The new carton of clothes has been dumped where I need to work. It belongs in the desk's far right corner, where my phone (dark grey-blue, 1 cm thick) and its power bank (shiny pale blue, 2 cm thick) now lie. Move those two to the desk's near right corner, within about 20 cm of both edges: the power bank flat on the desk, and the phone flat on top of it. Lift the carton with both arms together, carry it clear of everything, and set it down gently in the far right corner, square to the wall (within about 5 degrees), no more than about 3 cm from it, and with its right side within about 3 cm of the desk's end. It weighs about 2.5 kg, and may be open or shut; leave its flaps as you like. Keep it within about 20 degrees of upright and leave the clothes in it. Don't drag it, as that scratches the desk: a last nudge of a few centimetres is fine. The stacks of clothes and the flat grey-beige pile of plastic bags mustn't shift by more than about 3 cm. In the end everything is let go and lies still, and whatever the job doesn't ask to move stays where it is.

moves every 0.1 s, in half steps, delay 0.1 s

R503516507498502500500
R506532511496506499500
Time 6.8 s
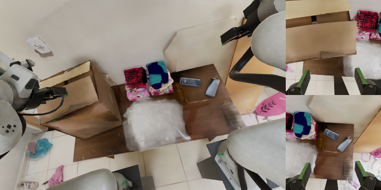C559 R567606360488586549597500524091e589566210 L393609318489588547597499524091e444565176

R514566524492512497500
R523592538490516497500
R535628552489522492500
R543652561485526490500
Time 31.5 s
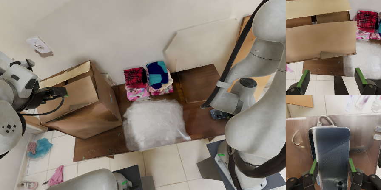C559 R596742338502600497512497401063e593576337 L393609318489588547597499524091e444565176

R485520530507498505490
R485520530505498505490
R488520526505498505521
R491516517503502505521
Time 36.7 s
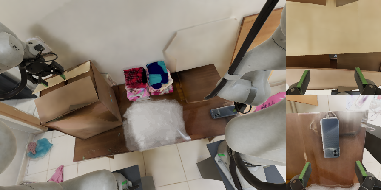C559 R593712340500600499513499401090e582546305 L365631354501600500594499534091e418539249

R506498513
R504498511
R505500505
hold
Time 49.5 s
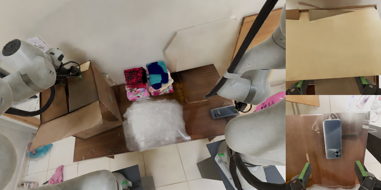C559 R594712342500600500513500401090e582546305 L376644365493596529594497533091e421539245

L470472538495496505500
L466464549497494506500
L460458561499494506500
L456452578503494509500
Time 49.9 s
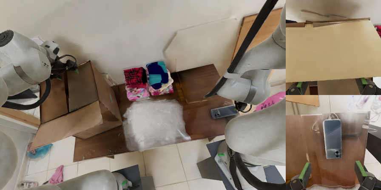C559 R594712342500600500513500401090e582546305 L374637370492595530594497533091e421539246

L450448591507494509500
L446458603509494509500
L445468611511494510500
L448486601511494508500
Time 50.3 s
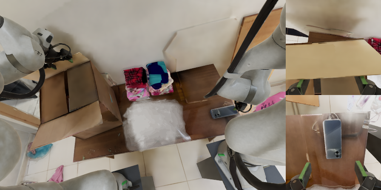C559 R594712342500600500513500401090e582546305 L369627381489592537595498533090e420540251

L454498590509494507500
L464510561505494505500
L474516540502494502500
L480516523500494502500
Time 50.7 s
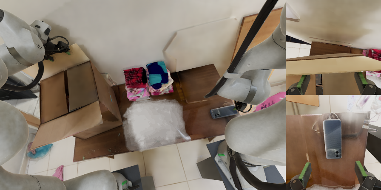C559 R594712342500600500513500401090e582546305 L365623392486590542595500533090e418541257

L483516516498494500500
L486514514498494500500
L486514512498494500500
L486514512
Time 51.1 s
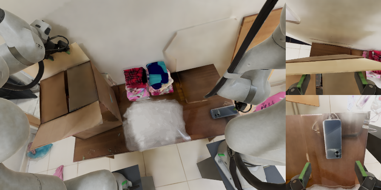C559 R594712342500600500513500401090e582546305 L364624393486590542594499533090e417542259

L489512508
L493508505
L496502501
hold
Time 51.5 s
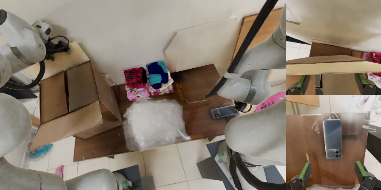C559 R594712342500600500513500401090e582546305 L363626395485590541594499535090e416543261

L501496496
L501498494
L501498494
L503498494
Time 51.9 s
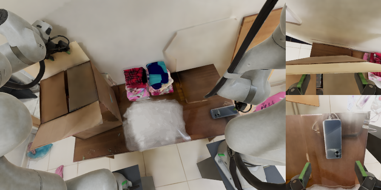C559 R594712342500600500513500401090e582546305 L363626395485590541594500535090e416543261

L503498494
L503498494
L503498494
L503498494
L503498494
L503498494
L503500494
L503500494
L503502494
L503502496
L503502496
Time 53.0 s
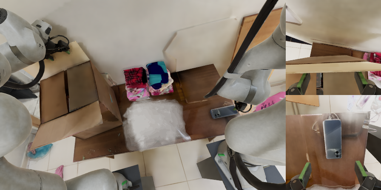C559 R594712342500600500513500401090e582546305 L363625395485590541594500535090e416543261

hold
hold
hold
hold
hold
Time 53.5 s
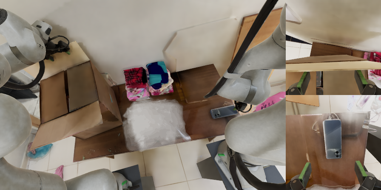C559 R594712342500600500513500401090e582546305 L363625394485590541594500535090e417543260

hold
L506504487500500498500
L512506474503500496500
L523512445503500490500
L532516422506500487500
L544528397511500481500
L549538380514502478500
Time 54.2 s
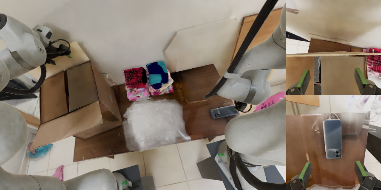C559 R594712342500600500513500401090e582546305 L366628387488591540593496536090e418541255

L542552387514502478500
L536558400514500478500
L525550431511500483500
L517540458510502489500
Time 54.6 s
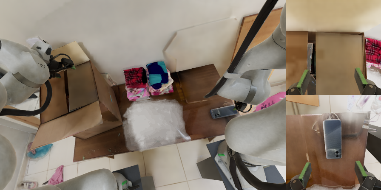C559 R594712342500600500513500401090e582546305 L372636371498590544592484536090e421538244

L510520485509502495500
L506506501509502497500
L501496508508502499500
L498490510508502499500
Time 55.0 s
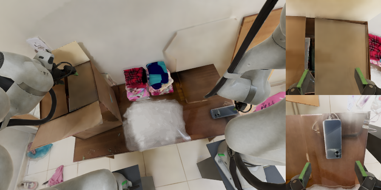C559 R594712342500600500513500401090e582546305 L374641366501589545591481537090e422538241

L498490510506502499500
L498490510506502499500
L499492508506502499500
L499494506
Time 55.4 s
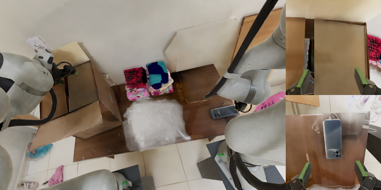C559 R594712342500600500513500401090e582546305 L374640367501589546591480536090e422538241

L499496504
hold
hold
hold
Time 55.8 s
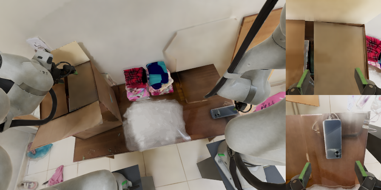C559 R594712342500600500513500401090e582546305 L374640367502588548591479535090e422538241

L498506500502502490500
L494512497501504482500
L494518497502504476500
L492520499500504476500
L497522510498504484500
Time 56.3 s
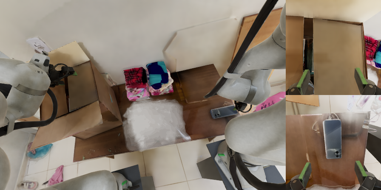C559 R594712342500600500513500401090e582546305 L374641366509586550590471534090e421538241

L500528516498502490500
L501532520497502495500
L503536521
L501536520
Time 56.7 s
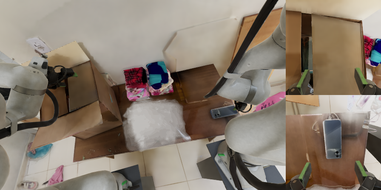C559 R594712342500600500513500401090e582546305 L375643365515585550588466532090e420538242

L497536520
L497534520
L497532518
L497524518
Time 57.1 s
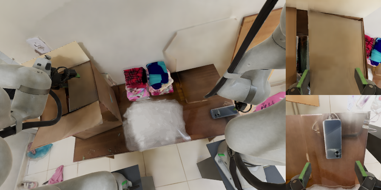C559 R594712342500600500513500401090e582546305 L377646366516585550588465532090e420539244

L500518516
L500512516
L504510517
L505508517
L509508520
L511502520
L513496518
L515486519
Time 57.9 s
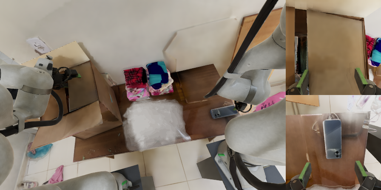C559 R594712342500600500513500401090e582546305 L377647367515585550588466532091e420539245

L517478521
L519468521
L523462522
L523470520
L524478516
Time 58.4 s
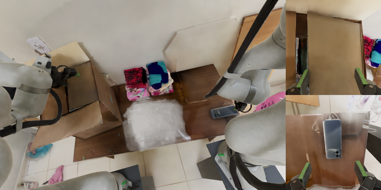C559 R594712342500600500513500401090e582546305 L377644367514585551588466532091e420539244

L524488514
L524494514494502497500
L522496514494502497500
L522496514494502497500
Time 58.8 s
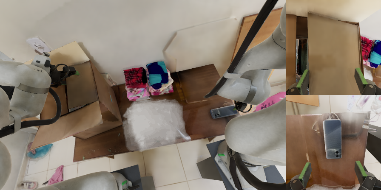C559 R594712342500600500513500401090e582546305 L377642368514585551589466532091e420538243

L522496514494502497500
L522496514494500497500
L528482514494502497500
L534470517494500497500
L545448521494502497500
L559430525495502495500
L576424530491502503500
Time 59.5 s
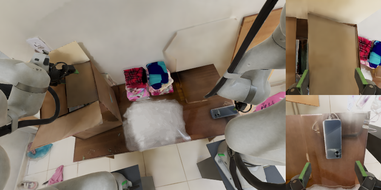C559 R594712342500600500513500401090e582546305 L377639368513585551589467532091e421538241

L592426532486502512500
L610440537482500526500
L612450537478498535500
L615464540480496541500
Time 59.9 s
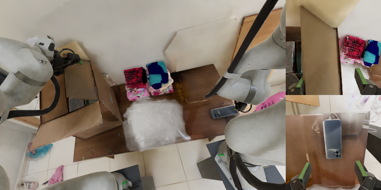C559 R594712342500600500513500401090e582546305 L391627374508587548592475531091e425538237

L615474544479494543500
L616506546483494534500
L616528550486494522500
L595570553490494513500
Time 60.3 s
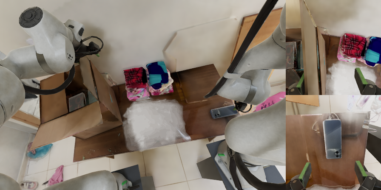C559 R594712342500600500513500401090e582546305 L414622379491590542595495532091e429538237

L578604557493492507500
L547626550495492503500
L526634544498494502500
L505616533
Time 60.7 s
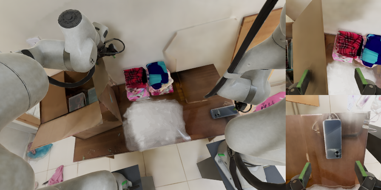C559 R594712342500600500513500401090e582546305 L428634383487591539595499532091e430539246

L494594523
L479548507497494504500
L462510494499494506500
L435472474498494512500
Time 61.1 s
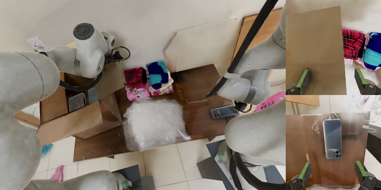C559 R594712342500600500513500401090e582546305 L429647385488592538595499533091e427540254

L412450456496494516500
L375444428492496523500
L350444408490496525500
L332466397490496527500
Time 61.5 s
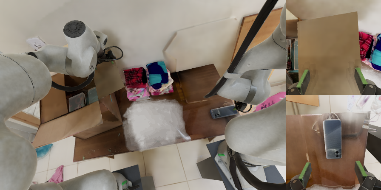C559 R594712342500600500513500401090e582546305 L418641381482591536594505534091e428539249

L324486396490496527500
L321514400490496527500
L320532406488496526500
L325542415490498525500
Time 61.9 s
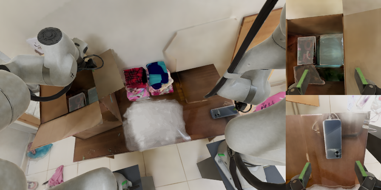C559 R594712342500600500513500401090e582546305 L392638368471590532592517535091e429538239

L330546421490498525500
L349542430493500521500
L367538441493500519500
L399530458494502515500
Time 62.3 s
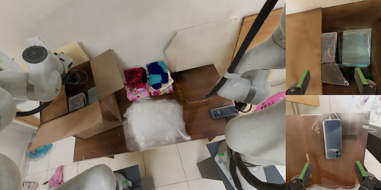C559 R594712342500600500513500401090e582546305 L368643356461588528589527536091e427538238

L423526472494502513500
L453522487495502509500
L472518498495502505500
L482516501
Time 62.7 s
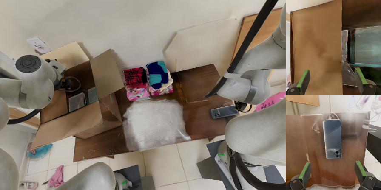C559 R594712342500600500513500401090e582546305 L359645351457586527588532536091e426538238

L483514504
L483512504
L483512504
L485512504
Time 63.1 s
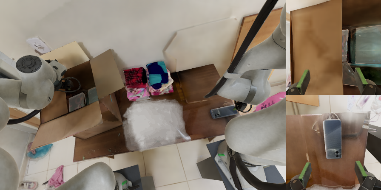C559 R594712342500600500513500401090e582546305 L358645351457586527588533535091e426538238

L487508504
L491502507
L497498508
L499496506
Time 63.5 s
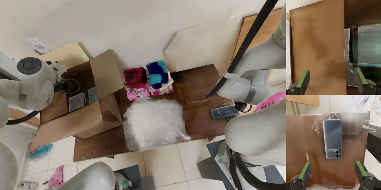C559 R594712342500600500513500401090e582546305 L356647351457586526588534534091e425538240

L502496502
hold
hold
hold
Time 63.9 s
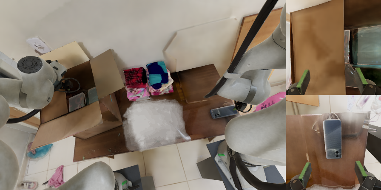C559 R594712342500600500513500401090e582546305 L356647352456586526588534534091e425538241

hold
hold
hold
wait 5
R493494509500496500500 L491506495
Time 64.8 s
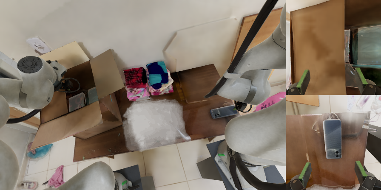C559 R594712342500600500513500401090e582546305 L356647351456586526588534534091e425538241

R485486520502492500500 L481516491
R468472538504484499500 L474522488
R455458556506476499500 L472528488
R436438577510468498500 L477526492
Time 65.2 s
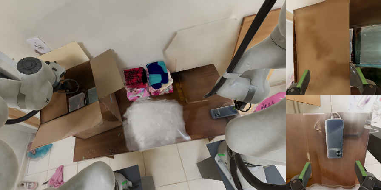C559 R593712344501600501517501401090e581545304 L354647350455586525587536535091e424538241

R421422591512464498500 L482520497
R410408600514460498500 L484514496
R402402600516456498500 L481508495
R398398596516454498500 L479506493
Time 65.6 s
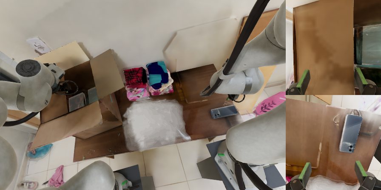C559 R583703357502600506535505407090e576543299 L352649349455586525587535535091e423538242

R397400591516454498500 L477504492
R390400582514452498500 L475494492
R385400577514450498500 L475484492
R378400568515448496500 L473474490
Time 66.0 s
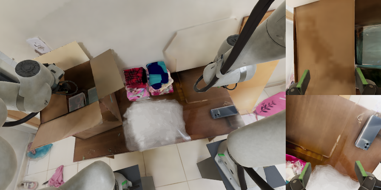C559 R569691371501599515555512417090e574540290 L352649349455586525587535535091e423538242

R376398560515448496500 L471464490
R371398549513452494500 L467456489
R368398541513456494500 L466450487
R366398530511460492500 L458436483
